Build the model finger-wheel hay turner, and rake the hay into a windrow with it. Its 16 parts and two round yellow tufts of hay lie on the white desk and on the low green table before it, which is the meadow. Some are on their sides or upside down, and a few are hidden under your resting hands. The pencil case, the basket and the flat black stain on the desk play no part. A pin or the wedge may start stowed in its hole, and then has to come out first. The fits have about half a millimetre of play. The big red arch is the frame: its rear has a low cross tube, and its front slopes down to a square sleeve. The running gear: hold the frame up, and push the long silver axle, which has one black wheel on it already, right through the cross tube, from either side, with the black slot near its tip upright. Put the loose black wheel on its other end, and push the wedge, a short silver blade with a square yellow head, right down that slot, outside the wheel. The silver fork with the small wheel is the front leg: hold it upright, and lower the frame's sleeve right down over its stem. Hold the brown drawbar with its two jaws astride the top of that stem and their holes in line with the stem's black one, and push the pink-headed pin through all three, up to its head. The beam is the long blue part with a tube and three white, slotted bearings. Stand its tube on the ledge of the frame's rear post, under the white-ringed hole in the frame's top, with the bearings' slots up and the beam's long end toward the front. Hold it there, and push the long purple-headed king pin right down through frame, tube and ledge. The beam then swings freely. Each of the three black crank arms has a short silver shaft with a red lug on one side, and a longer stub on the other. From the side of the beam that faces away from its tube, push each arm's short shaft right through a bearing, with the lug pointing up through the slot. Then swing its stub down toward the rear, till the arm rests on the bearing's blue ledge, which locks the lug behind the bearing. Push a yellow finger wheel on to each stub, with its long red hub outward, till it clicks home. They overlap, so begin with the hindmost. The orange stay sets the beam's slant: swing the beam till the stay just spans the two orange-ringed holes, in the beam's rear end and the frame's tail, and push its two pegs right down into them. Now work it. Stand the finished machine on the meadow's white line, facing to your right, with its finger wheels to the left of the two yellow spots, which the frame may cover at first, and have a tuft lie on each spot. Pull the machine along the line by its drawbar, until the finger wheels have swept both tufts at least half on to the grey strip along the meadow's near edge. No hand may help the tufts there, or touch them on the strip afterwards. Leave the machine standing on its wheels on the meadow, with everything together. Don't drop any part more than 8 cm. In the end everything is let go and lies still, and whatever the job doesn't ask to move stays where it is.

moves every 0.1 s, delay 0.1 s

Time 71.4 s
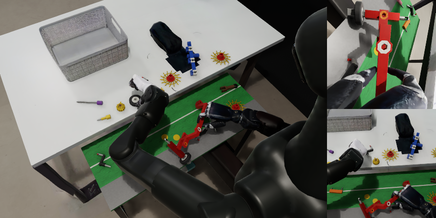C557 R534727379426565486435433534016e633703346 L469712405450587501501500600077e470668321

R502503501 L499505497
R502503501 L500504498
R501502501 L500503499
hold
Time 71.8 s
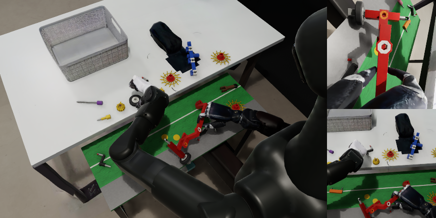C557 R534727379426566486434433534016e633703346 L469713404450587500501500600077e470668321

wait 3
R500501501501502502490
R500502502502504504490
R499502503502506504490
R499502502501506505490e504498503
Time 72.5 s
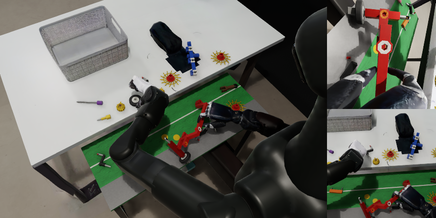C557 R534728380424564490437430533016e633703345 L469713404450587500501501600077e470668321

R499502500500504503490e505497507
R502501502
R502500503
R502500502
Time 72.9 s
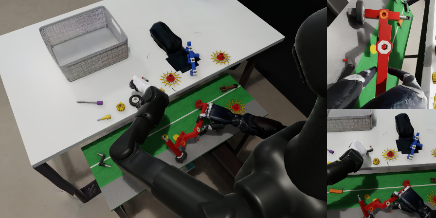C557 R533728379421561493441427535016e633703345 L469713404450587500501501600077e470668321

R501500501
R501500501
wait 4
L497505500
L494508501
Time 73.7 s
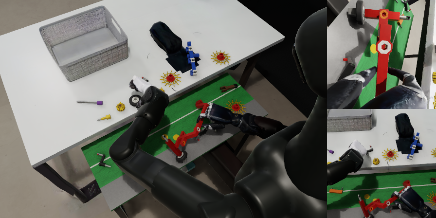C557 R533728379421561494441427536016e633703346 L469713404450587500501500600077e470669321

L494510500
L496508500e507517494
L497507500e509520494
L499511498
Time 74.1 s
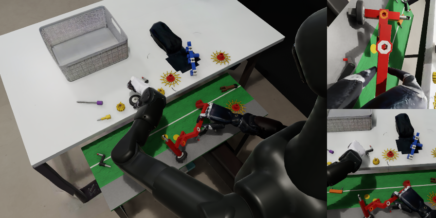C557 R533728379421561494441427536016e633703346 L466715405449586501501500600077e472671320

L497511498
L497505500
L499502500501500500481e506511497
L500503500501500500481e508513496
